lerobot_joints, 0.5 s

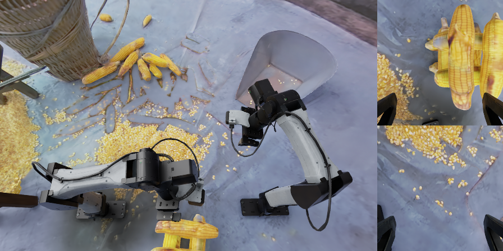R joints 20 84 97 -91 -13 -63, 237 -223 261, 11 28 -95, 99 -12 8, 98. L joints -85 95 107 -87 15 8, -15 14 262, -24 -28 -93, -97 11 21, 97. Camera -114 -7 930, 50 -2 -87, -2 -100 1
{"right_j1.pos": 20.0, "right_j2.pos": 83.6, "right_j3.pos": 96.5, "right_j4.pos": -90.7, "right_j5.pos": -13.2, "right_j6.pos": -62.6, "right_grip.pos": 100, "left_j1.pos": -84.7, "left_j2.pos": 95.1, "left_j3.pos": 107.5, "left_j4.pos": -86.9, "left_j5.pos": 15.2, "left_j6.pos": 7.7, "left_grip.pos": 99}

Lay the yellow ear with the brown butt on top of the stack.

{"right_j1.pos": 20.0, "right_j2.pos": 83.6, "right_j3.pos": 96.5, "right_j4.pos": -90.7, "right_j5.pos": -13.2, "right_j6.pos": -62.6, "right_grip.pos": 100, "left_j1.pos": -82.3, "left_j2.pos": 93.6, "left_j3.pos": 107.6, "left_j4.pos": -88.3, "left_j5.pos": 13.3, "left_j6.pos": 11.5, "left_grip.pos": 100}
